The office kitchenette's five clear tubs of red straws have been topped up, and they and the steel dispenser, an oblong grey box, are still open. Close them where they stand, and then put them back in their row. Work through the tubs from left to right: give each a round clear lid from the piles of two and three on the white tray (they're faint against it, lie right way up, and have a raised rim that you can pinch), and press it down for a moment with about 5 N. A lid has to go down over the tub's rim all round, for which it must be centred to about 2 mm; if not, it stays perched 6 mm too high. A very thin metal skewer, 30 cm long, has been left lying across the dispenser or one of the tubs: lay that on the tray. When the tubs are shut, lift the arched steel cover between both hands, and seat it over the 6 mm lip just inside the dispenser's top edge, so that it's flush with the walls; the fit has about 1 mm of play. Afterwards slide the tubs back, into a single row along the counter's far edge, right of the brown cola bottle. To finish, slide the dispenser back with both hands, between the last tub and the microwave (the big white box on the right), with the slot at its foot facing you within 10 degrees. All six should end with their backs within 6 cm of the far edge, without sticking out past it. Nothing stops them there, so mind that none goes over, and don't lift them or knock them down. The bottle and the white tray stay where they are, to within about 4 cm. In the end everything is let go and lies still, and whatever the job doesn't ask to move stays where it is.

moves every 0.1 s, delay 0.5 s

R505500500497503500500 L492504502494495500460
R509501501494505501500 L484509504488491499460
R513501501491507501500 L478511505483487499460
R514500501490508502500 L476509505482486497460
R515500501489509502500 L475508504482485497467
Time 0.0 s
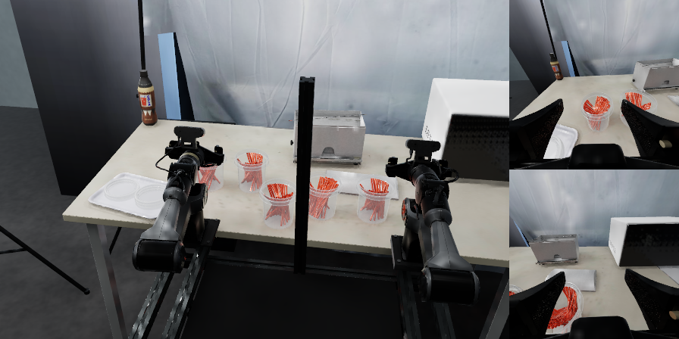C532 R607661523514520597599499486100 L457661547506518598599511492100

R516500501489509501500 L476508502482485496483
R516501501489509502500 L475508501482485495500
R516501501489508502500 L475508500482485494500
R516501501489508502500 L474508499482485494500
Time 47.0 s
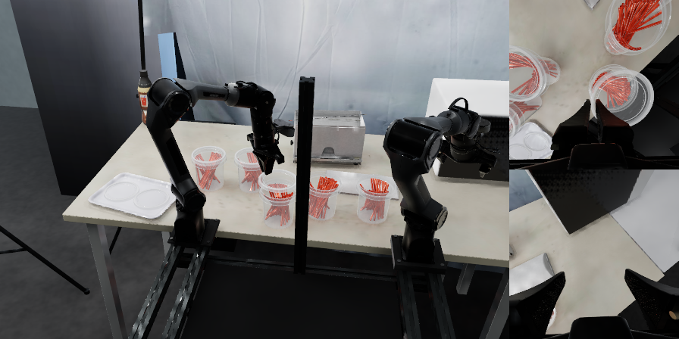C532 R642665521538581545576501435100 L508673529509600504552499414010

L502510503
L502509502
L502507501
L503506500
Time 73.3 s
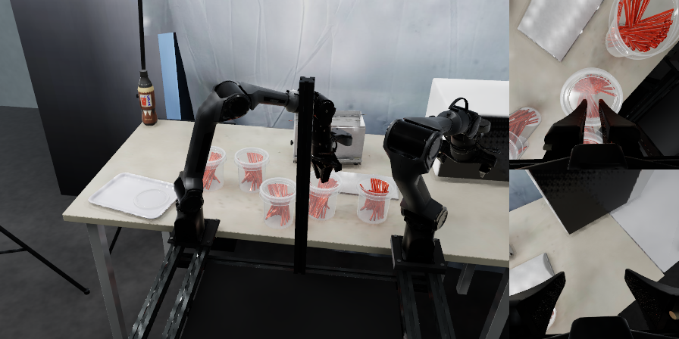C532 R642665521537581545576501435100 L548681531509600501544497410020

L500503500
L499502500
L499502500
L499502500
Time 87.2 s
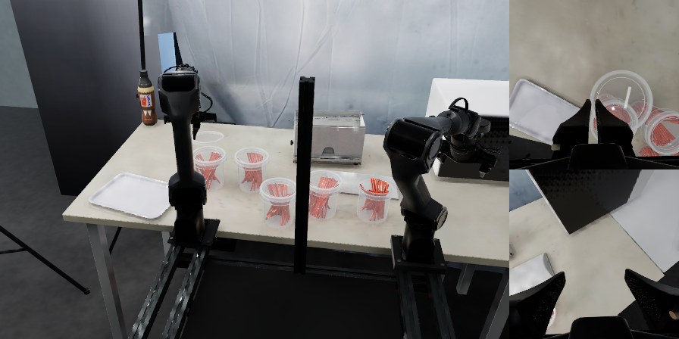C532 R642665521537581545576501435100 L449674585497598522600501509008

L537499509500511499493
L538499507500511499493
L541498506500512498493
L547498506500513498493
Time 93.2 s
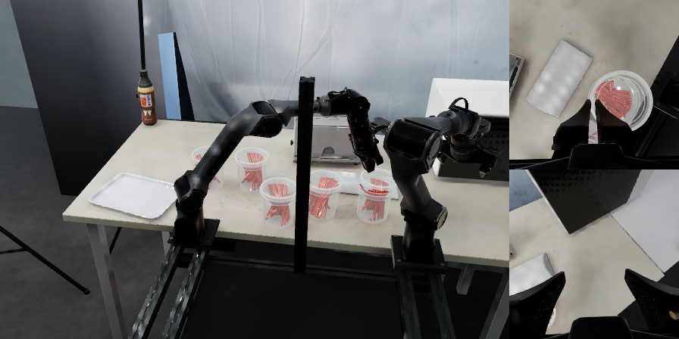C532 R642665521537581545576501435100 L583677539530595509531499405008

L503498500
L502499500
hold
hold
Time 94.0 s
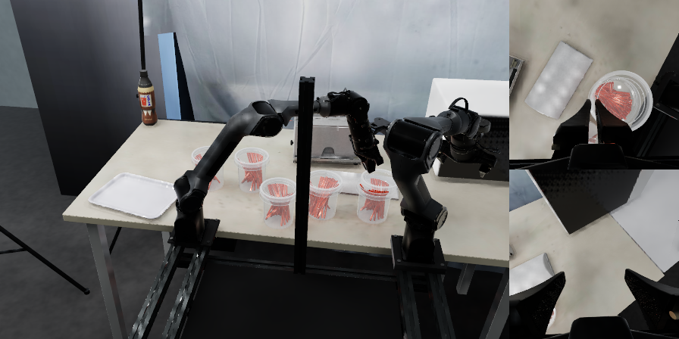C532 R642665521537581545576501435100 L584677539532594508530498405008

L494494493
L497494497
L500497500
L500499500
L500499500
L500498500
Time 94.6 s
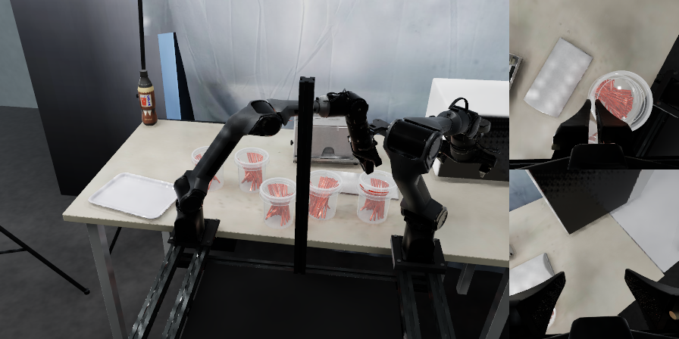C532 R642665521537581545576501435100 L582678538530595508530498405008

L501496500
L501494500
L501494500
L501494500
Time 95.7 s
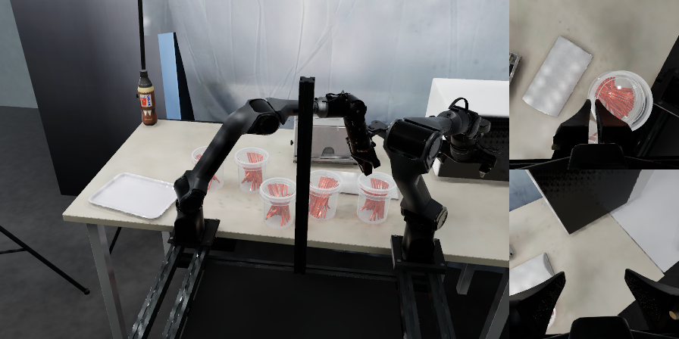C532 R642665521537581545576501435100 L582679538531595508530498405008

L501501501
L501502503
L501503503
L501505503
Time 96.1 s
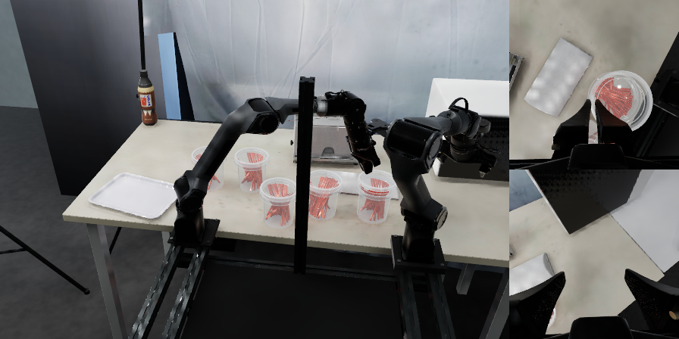C532 R642665521537581545576501435100 L582678538532594508530498405008

L501506502
L501508501
L500510500
L499510500
L499509500
L499508500
L499507500
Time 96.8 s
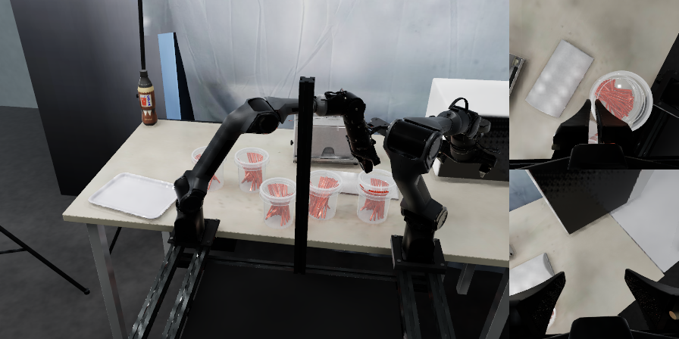C532 R642665521537581545576501435100 L582678539533594508530498405008

L499507500
L499507500
L499506500
L499504500
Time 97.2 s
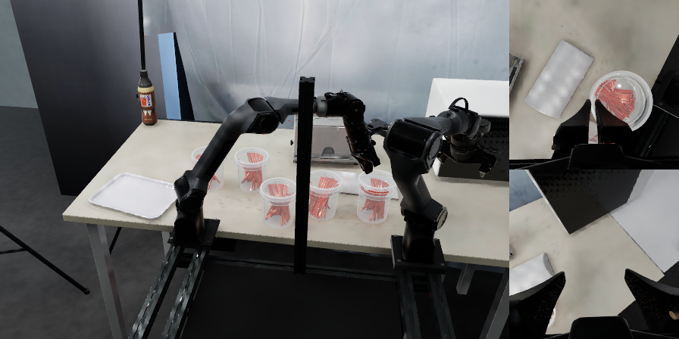C532 R642665521537581545576501435100 L582678539533594508530498405008

hold
hold
hold
L500499500500500500514
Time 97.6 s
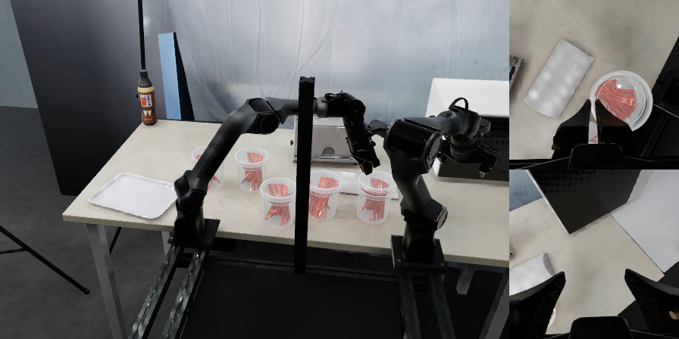C532 R642665521537581545576501435100 L582680539532594508530498405008

L500498500500500500513
L500493500500499500510
L500488500
L501485497
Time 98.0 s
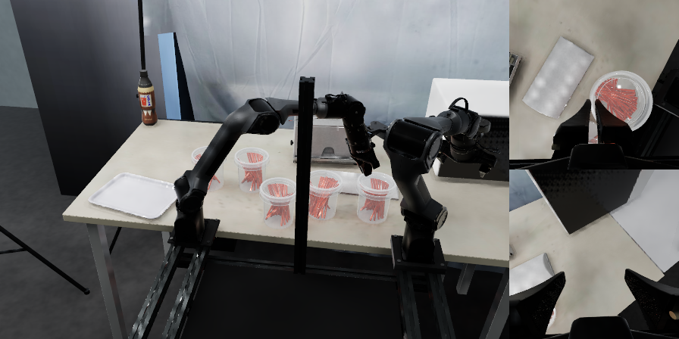C532 R642665521537581545576501435100 L582680539532594508530498405008

L501485494
L504490483
L507494474
L507497476
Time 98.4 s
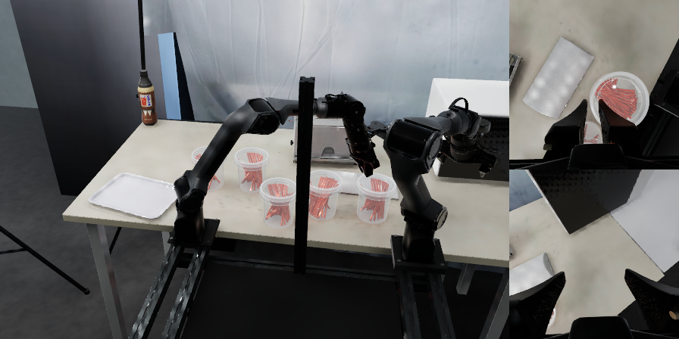C532 R642665521537581545576501435100 L582679539532594508530498405020

L506501477
L505503481
L505504484
L503503488
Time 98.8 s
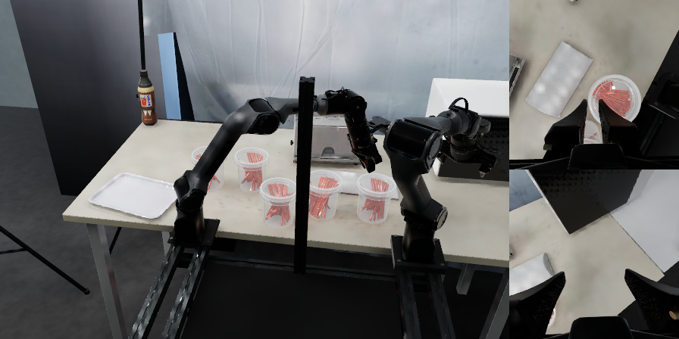C532 R642665521537581545576501435100 L584676536533594508531497405020

L502504494
L502505497
L501507499
L501508500
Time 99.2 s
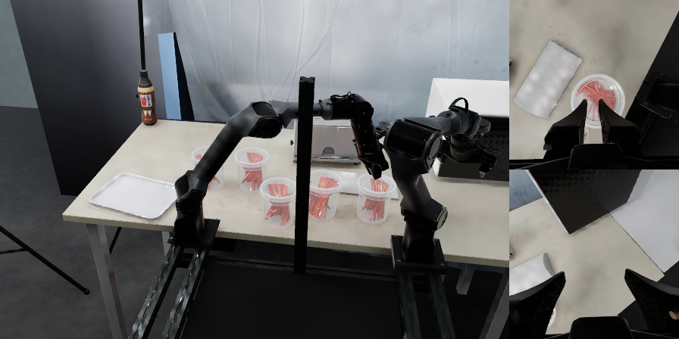C532 R642665521537581545576501435100 L586677529532594507530497405020

L500509500
L500509500
L500509499
L501505499
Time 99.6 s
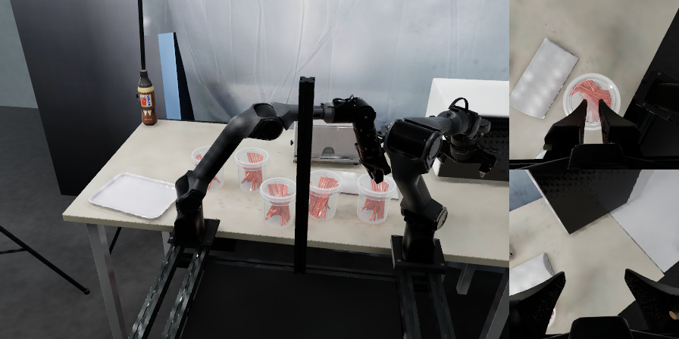C532 R642665521537581545576501435100 L586679527532594507530497405020

L500504499
L499503499
L499503499
L498503499
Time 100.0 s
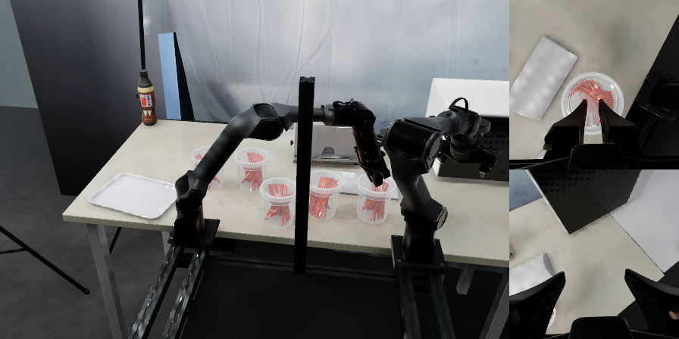C532 R642665521537581545576501435100 L586681527532594507530497405020

L498503499
L499503499
L498503500
L498503500
L498503500
L499503500
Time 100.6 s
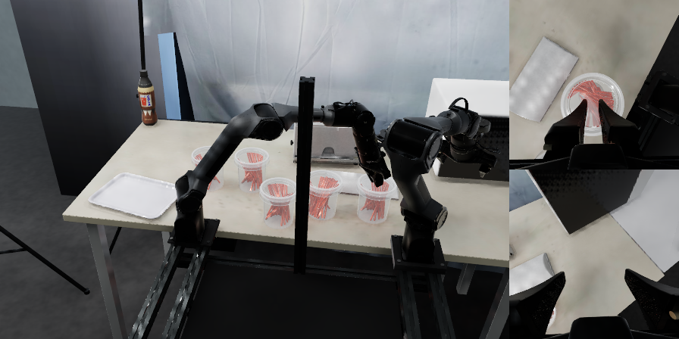C532 R642665521537581545576501435100 L587681528533594508530497405020

L499503500
L499502500
L499502500
L499502500
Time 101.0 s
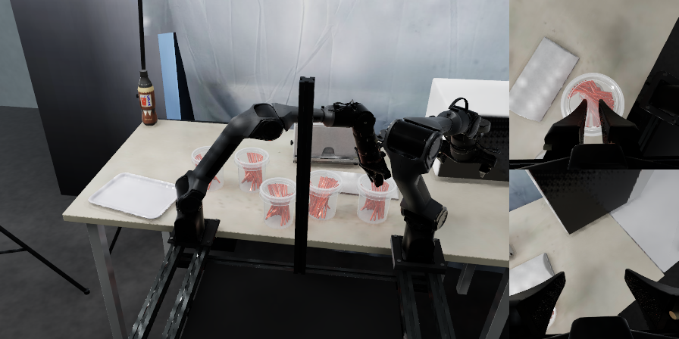C532 R642665521537581545576501435100 L587681528533594509531498405020

L499502499
L499502499
L499502500
L499502500
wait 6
L500493510500501499511
L500485521500501498511
L499480531501502497506
L498474540502502495500
L497471542502502493500
L499468542503503492500
L499466541503503491500
L498465541504503491500
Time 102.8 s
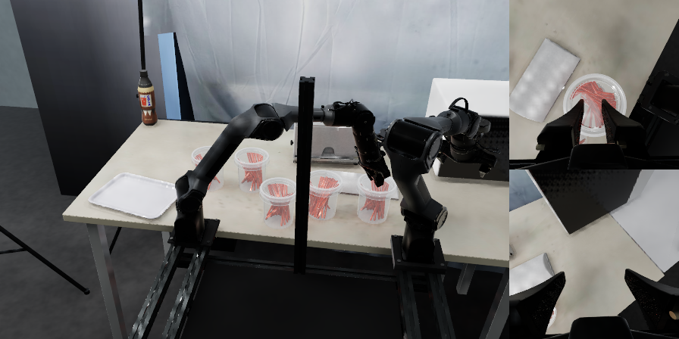C532 R642665521537581545576501435100 L586681531532594508530498405030

L495467540504503491500
L494468540504503491500
L492469541505503491500
L492468541505503490500
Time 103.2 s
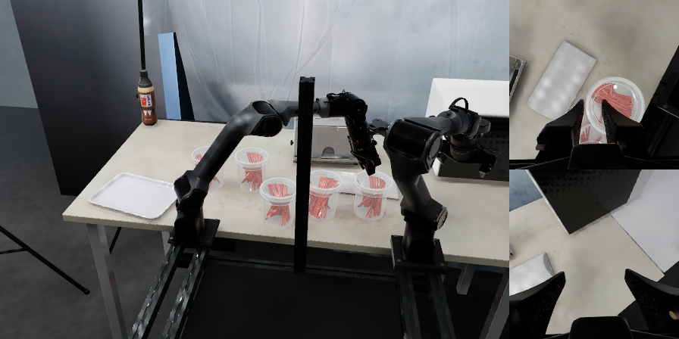C532 R642665521537581545576501435100 L583678545533594509529499404030

L491468540506503491500
L491466541506503490500
L490466541507503490500
L489467541507503490500
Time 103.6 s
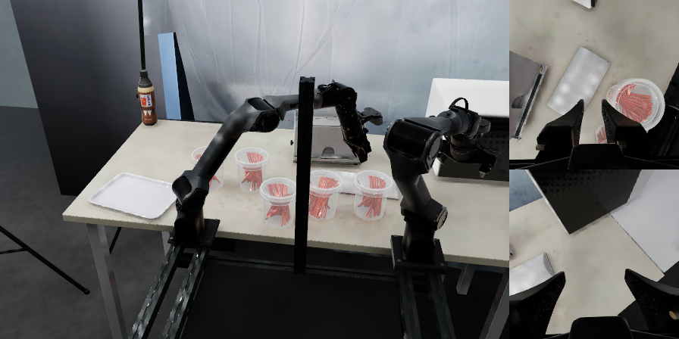C532 R642665521537581545576501435100 L579676558535593510527500404030

L488469541508503491500
L487468541508503491500
L486470540509503491500
L485472540509502491500
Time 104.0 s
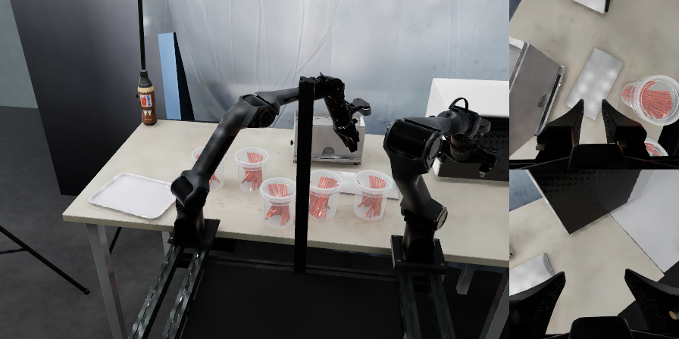C532 R642665521537581545576501435100 L573673570538592511524501403030

L484473540509502491500
L484473540509502491500
L483474540510502492500
L483474541510502492500
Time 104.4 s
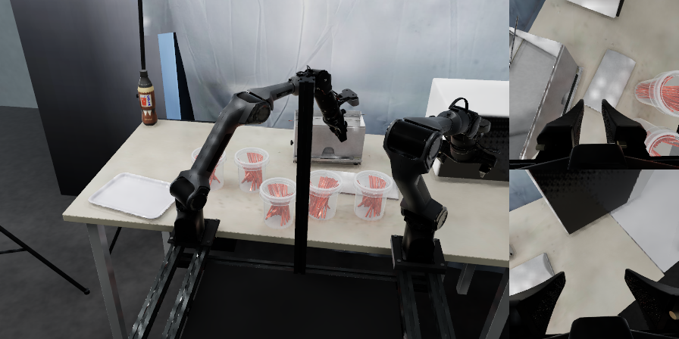C532 R642665521537581545576501435100 L567671582541590513522504403030

L491474530509501492500
L492474528509501492500
L493475526509501493500
L494475526510501493500
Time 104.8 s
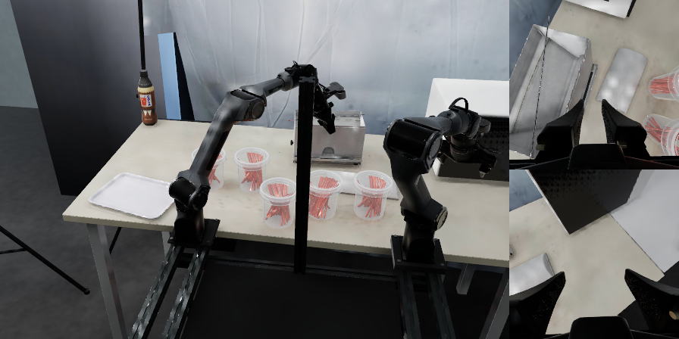C532 R642665521537581545576501435100 L559670594544588516520507402030

L496475522509500493500
L498476520509500493500
L499476518508500493500
L500478517508500494500
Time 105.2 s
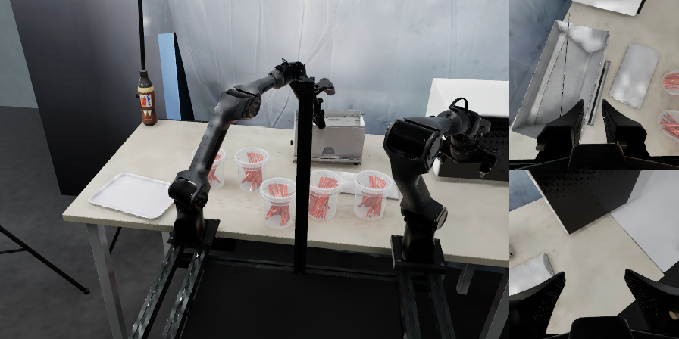C532 R642665521537581545576501435100 L554670601546587518519510402030

L500479517507500494500
L499479518508500494500
L497479519508500494500
L496480520508499495500
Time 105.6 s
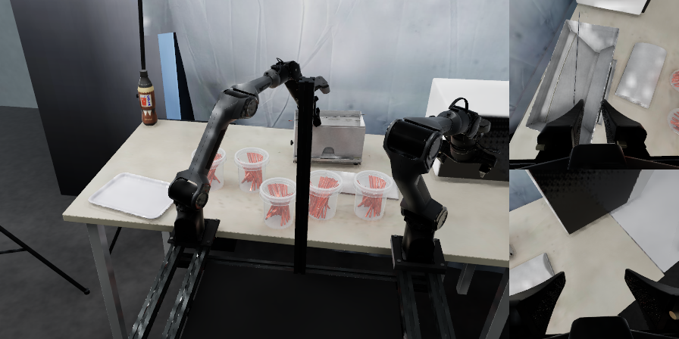C532 R642665521537581545576501435100 L551670606547586521519513403030

L496480520508498495500
L497480519507498495500
L498480517507498495500
L499480515507499495500
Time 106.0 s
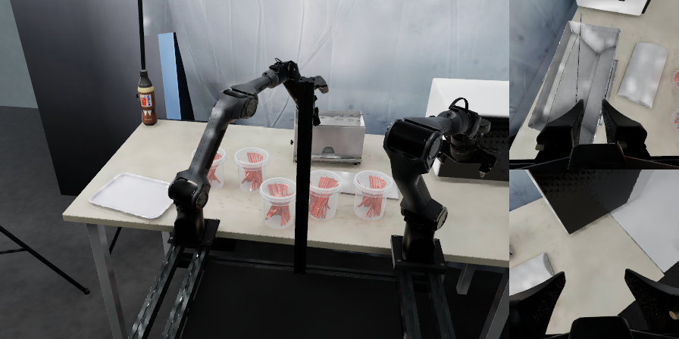C532 R642665521537581545576501435100 L551670607549585521517514402030

L499480513507499496500
L500480513507499496500
L500480513507498496500
L500482512506498496500
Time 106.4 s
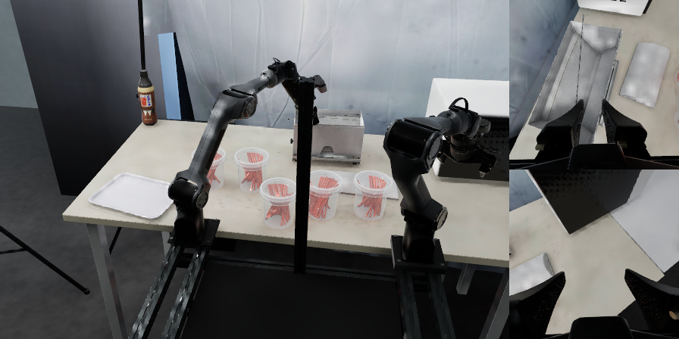C532 R642665521537581545576501435100 L550670609549584521518514403030

L501485506504499497500
L502490500
L503493496
L503495496
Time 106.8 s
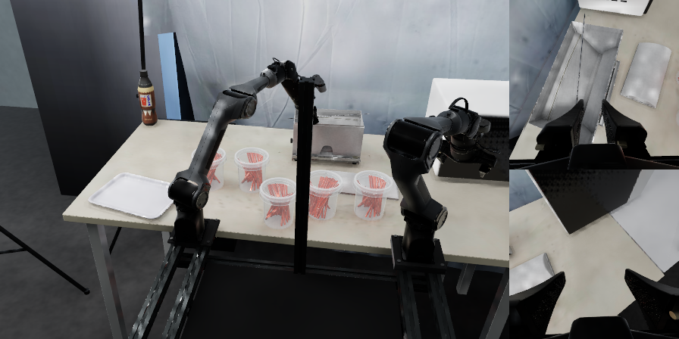C532 R642665521537581545576501435100 L550669611550583523519516403030

L502496496
L501497497
L501498498
L501500498
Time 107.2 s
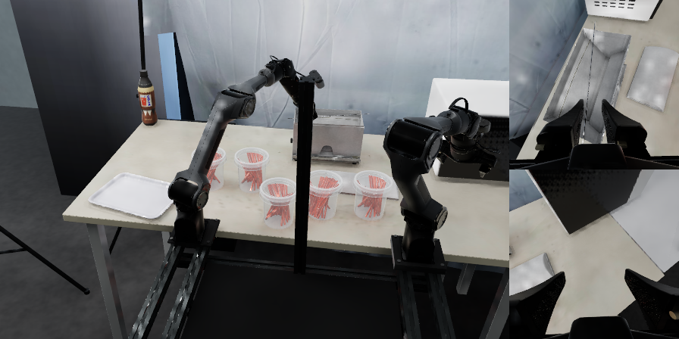C532 R642665521537581545576501435100 L549666614551582527520519404030

L501501498
L500502498
L500502498
L500502499
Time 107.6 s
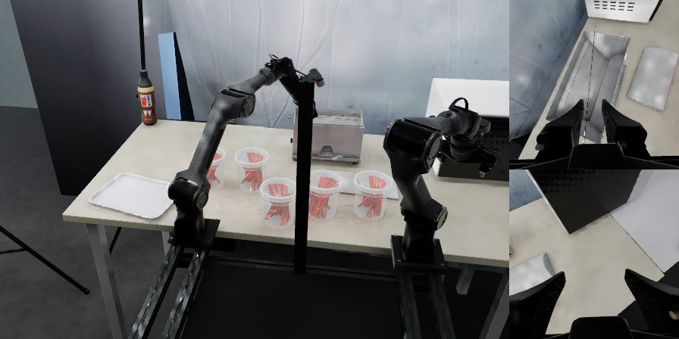C532 R642665521537581545576501435100 L549665614552581528521520404030

hold
hold
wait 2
L502506505500503500500
L504510509500505500500
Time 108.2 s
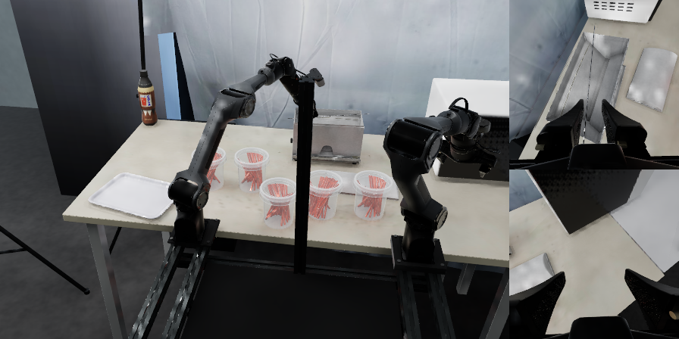C532 R642665521537581545576501435100 L549665613552581527520519404030

L504512509500505500500
L503515508499503501500
L501514509
L501512508499501501500
L500511507
